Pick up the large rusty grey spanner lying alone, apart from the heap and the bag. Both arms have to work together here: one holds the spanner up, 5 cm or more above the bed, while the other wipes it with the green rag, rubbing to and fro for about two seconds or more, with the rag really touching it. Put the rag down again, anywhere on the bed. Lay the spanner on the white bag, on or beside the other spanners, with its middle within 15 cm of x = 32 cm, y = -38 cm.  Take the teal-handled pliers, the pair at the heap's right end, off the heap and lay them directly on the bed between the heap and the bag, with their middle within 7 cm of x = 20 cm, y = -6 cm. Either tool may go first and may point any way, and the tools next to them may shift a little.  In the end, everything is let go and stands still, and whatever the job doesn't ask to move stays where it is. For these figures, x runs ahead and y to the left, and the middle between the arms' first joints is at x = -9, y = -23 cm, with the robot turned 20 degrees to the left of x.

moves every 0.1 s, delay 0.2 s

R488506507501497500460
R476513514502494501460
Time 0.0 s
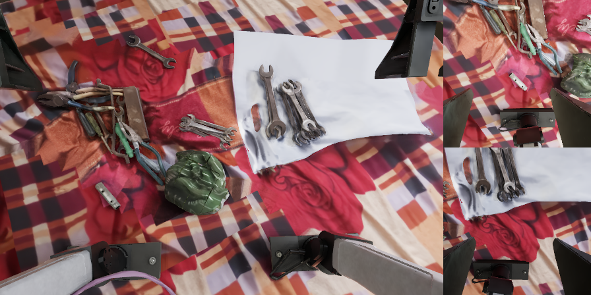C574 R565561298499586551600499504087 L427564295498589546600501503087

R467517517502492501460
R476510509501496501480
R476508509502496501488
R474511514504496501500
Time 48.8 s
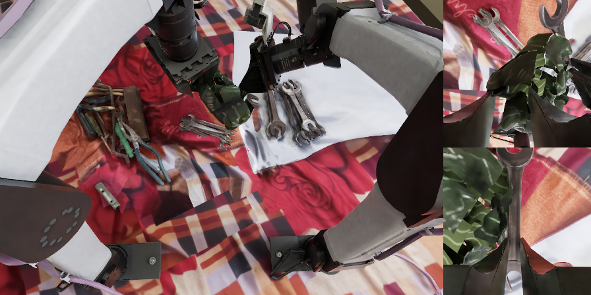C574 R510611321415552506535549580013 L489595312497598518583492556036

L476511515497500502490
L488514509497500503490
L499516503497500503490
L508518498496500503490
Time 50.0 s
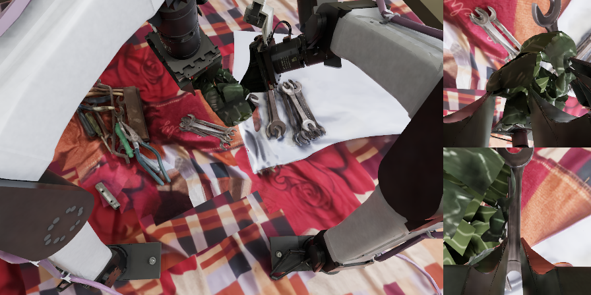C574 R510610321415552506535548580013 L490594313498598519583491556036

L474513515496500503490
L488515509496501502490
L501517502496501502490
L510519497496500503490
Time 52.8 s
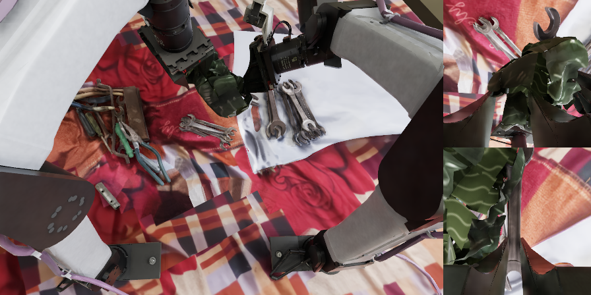C574 R510610321415552506535549580013 L487593316497598520582491557036

L486514508496500502490
L485514508496500502490
L485513509496500502490
L487514507496500502490
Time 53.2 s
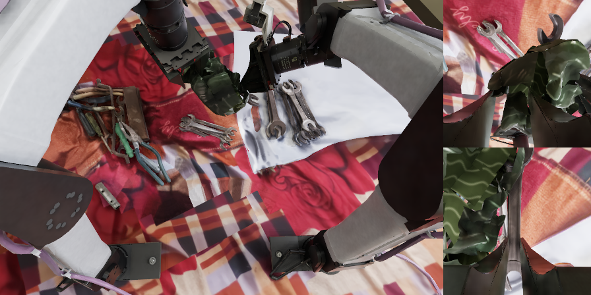C574 R510610321415552506535549580013 L485594316497598519582491556036

L490515506496500502490
L492515505496500502490
L493515505496500502490
L493515505496499502490
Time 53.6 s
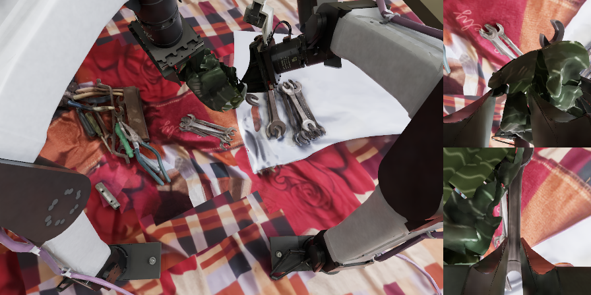C574 R510610321415552506535549580013 L483593317497598519582491556036

L493515505496499502490
L493514504496499502490
L494510503498500503490
L495506502
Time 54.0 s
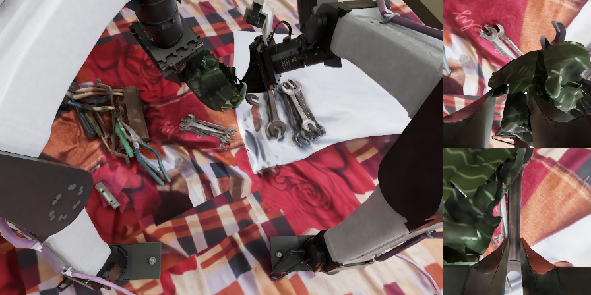C574 R510610321415553506536548580013 L483595318498598517582492556036

L497502501
L497501501
L497501501
L498501500
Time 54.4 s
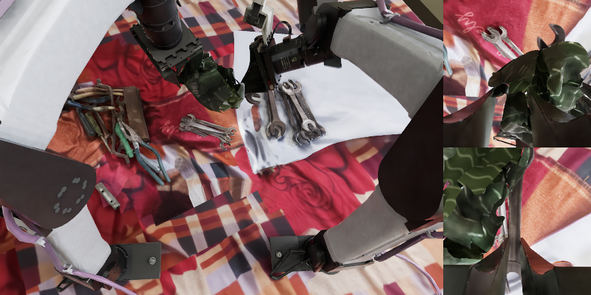C574 R510610321415553506536548580012 L482597318497599516583494556036

hold
hold
hold
hold
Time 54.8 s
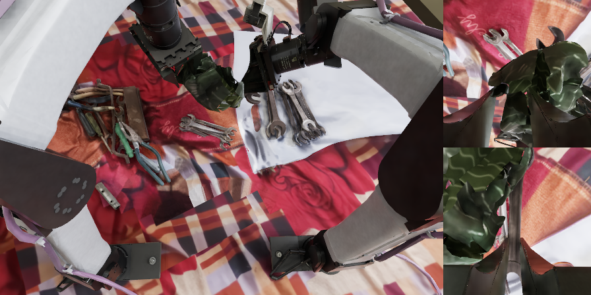C574 R510610321415552506535548580012 L482597319495599516583495556036

hold
hold
L501501499
hold
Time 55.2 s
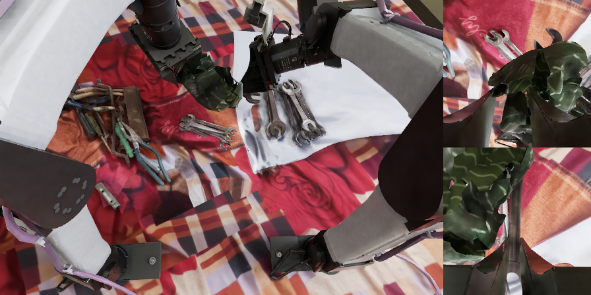C574 R510610321414551506535549580011 L481597319494598516583495556036

hold
hold
hold
hold
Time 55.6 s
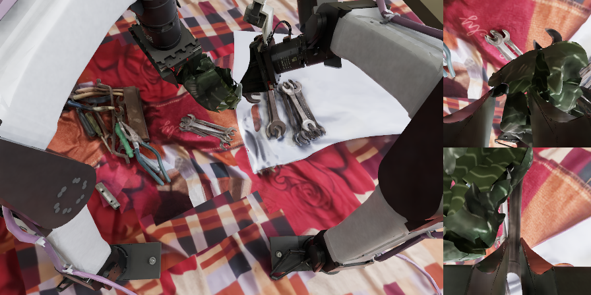C574 R510610321414551506535549580011 L481597319494599516583496556036

hold
hold
hold
hold
hold
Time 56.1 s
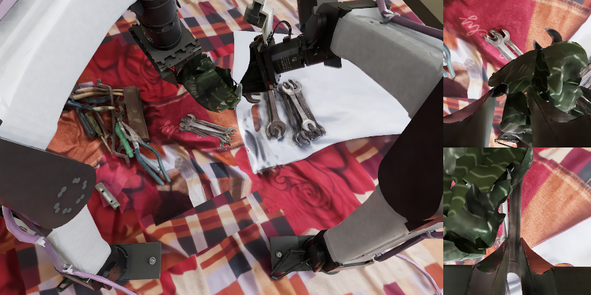C574 R510610321414551506535549580011 L481597319494599516583496556036

hold
hold
hold
hold
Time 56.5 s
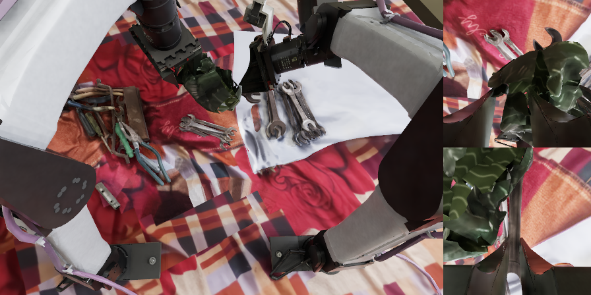C574 R510610321414551506535549580011 L481597319495599516583495556036

hold
hold
hold
hold
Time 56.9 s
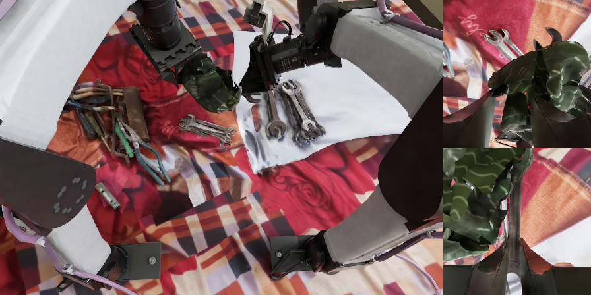C574 R510610321415552506535549580011 L481597319495599516583495556036

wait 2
R513503505502506496490 L499497501501501499490
R526506510504513492490 L497494502503502499490
R538509506503517489490 L496493504504503499490
R547513499499520488490 L494491504505504499490
R537514496497516491491 L494490503505504499490
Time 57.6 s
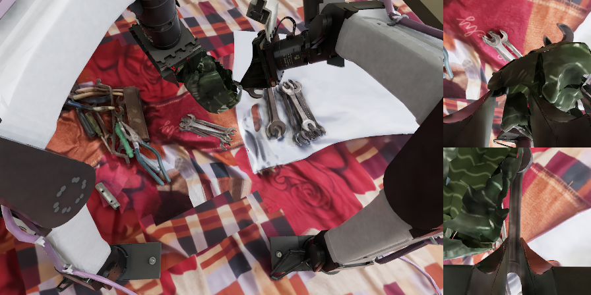C574 R513609325417554515541540582011 L481598320496599517583494556036

R536515492497515491491 L494492507505504499490
R539517489497515491491 L496493512506505499490
R541519488497515491491 L497494513505505499490
R544518490498516490491 L497499517505505499490
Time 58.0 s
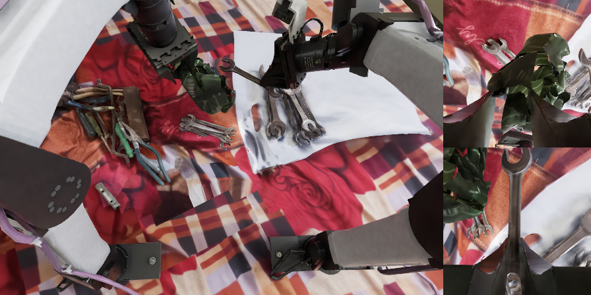C574 R526609325426560530557532576011 L480598322497598520584491554036

R545518489498516490491 L498504523505505499490
R544518488498515490491 L499507525504505499490
R545518488498515490491 L499512527503505499490
R546519487499515489491 L500512530504506498490
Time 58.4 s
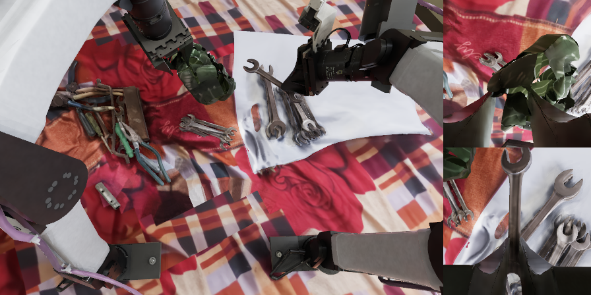C574 R539610323437564543570524567011 L477599328498597526585488552036

R544519487499515490491 L500509529504506498490
R545519487499515489491 L500508528504506498490
R546520487499515489491 L501508529504506498490
R544520486498514490491 L502508528504506498490
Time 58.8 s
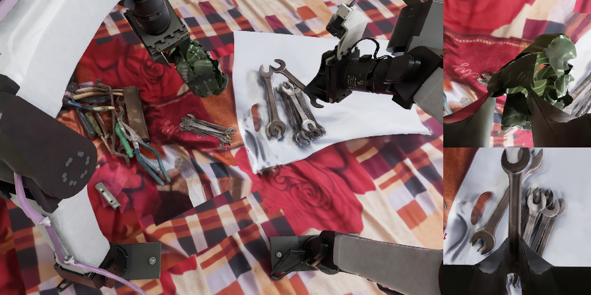C574 R553610321450567555581515556011 L475604336499596528586486549036

R545521485498514490491 L500511526504506497490
R546522486499514490491 L499514524503506497490
R538521486498512491491 L500511519502505497490
R531526486497511492491 L498515514501506497490
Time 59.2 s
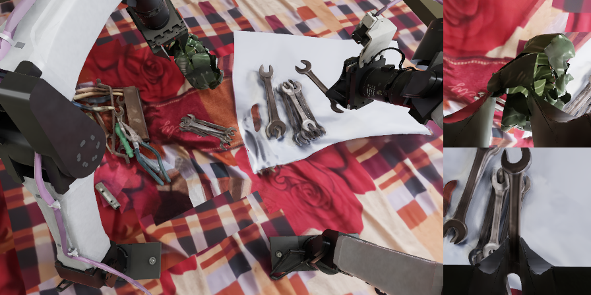C574 R566612320465568564590505544011 L474608344501595531587484546036

R527530487497509493491 L497518511500506496490
R520537487495507495491 L494524506498506496490
R512542487494505497491 L491534500495506496490
R505537488493503499491 L496529497495505497490
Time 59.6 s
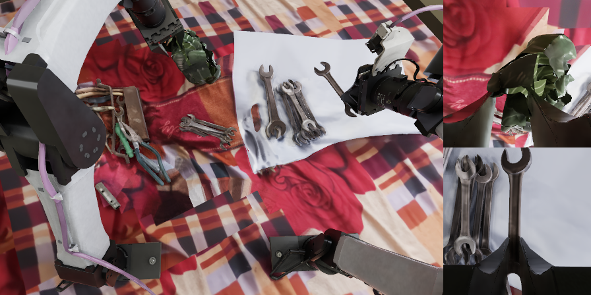C574 R576615319477568570594496535011 L471612350505594534588480543035

R503541487492503500491 L498528496494505497490
R503542488492503500491 L500525497495505497490
R503543487491503501491 L499525498496505497490
R502538486491503501491 L499522497496504498469
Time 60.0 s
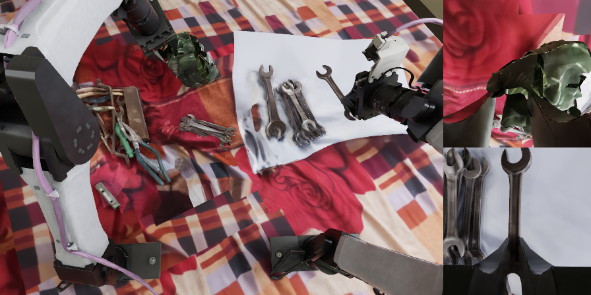C574 R578619319480567572594493533011 L468618350508595532588479542034

R502534487492503501491 L500520497496504498470
R502532487493503501491 L501518498497504498470
R502534487492503501491 L501518498497504498470
R501535486491503501491 L500519497496504498490
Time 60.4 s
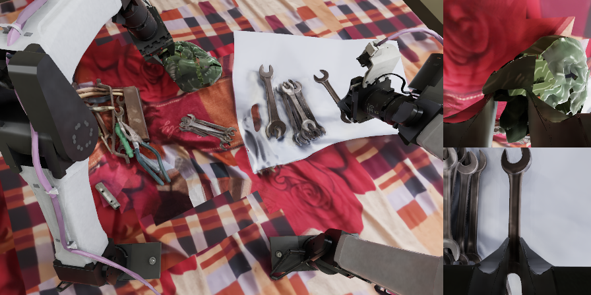C574 R578623319480567571594493533011 L466622350509595530588478542031

R501534486492502501491 L500519497496504498490
R501533486492502501491 L500518497496504498490
R500532486492502501491 L501517497497503498490
R500529486492502501491 L503514498497503498490
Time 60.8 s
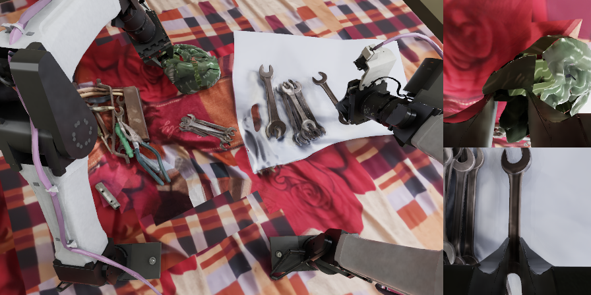C574 R578626319480567571594493533011 L465625350510595529589478541031

R500526486492502501491 L504511497497503498490
R501525486492502501491 L504509498498503499490
R501524487493502501491 L504508498498503499490
R500524487493502501491 L504508498498502499490
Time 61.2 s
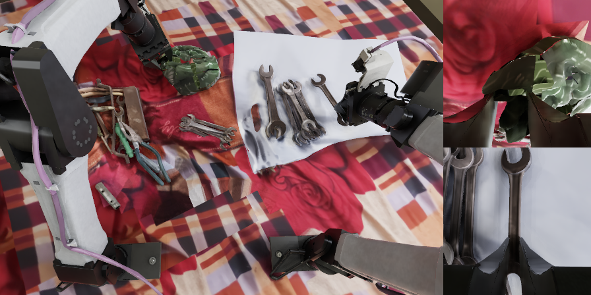C574 R578628319480567571594493533011 L464627350511595528589478540031

R500520488494502500491 L504507498498502499490
R500515490494502500491 L503505499
R500514490494502500491 L503501500
R500512492495502500490 L502499500
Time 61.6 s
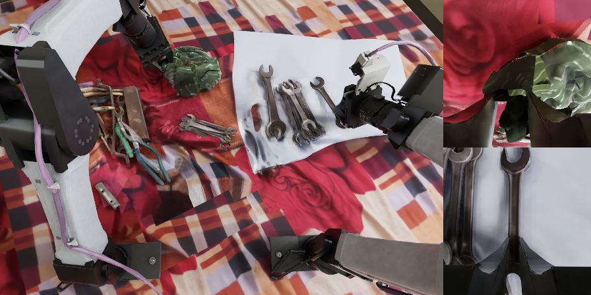C574 R578630318480568570594494533011 L464629350512596526589478540031

R500508493496501500491 L502498501
R501505495 L502497501
R501504497 L502498501
R501504497 L501498501
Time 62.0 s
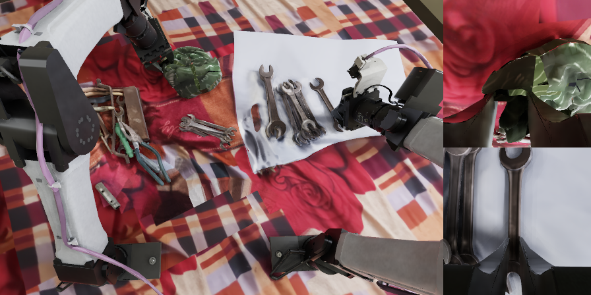C574 R578632317480570569594496532011 L465630349513596525589478539031

R501504497 L500497501
R501504497 L500498501
R501504497 L500498501
R501503498 L500498501
R501503498 L500498502
R501503498 L500498502
R501503498 L500498501
R501503498
R501503498
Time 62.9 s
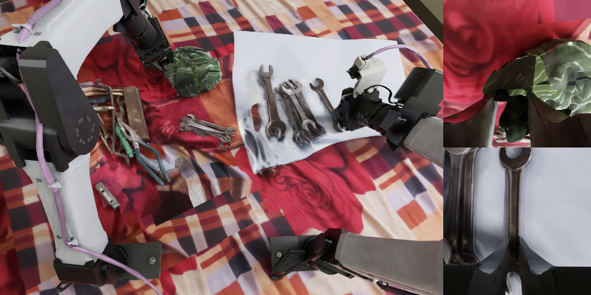C574 R578632316480570568595496532011 L465629350513596526589478539031

R501503498
R501503498
R501503498
R501503498
R501502498499501499521 L499500499500500500517
R501502498499501499521 L498500499500500500517
R502500499500501499516 L498501499500500500515
